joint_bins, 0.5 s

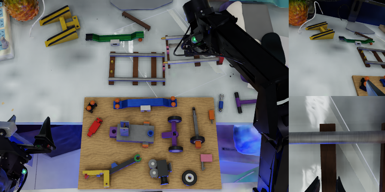R joints 18 118 93 -44 9 15, 464 -182 57, 36 -6 -93, 1 -100 7, 16. L joints -9 1 4 -13 2 -11, 234 263 128, 96 -19 -19, -15 -96 22, 88. Camera -5 -2 855, 37 -2 -93, -4 -100 1

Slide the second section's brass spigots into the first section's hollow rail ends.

125 111 81 155 121 132 0 128 128 128 128 128 128 255
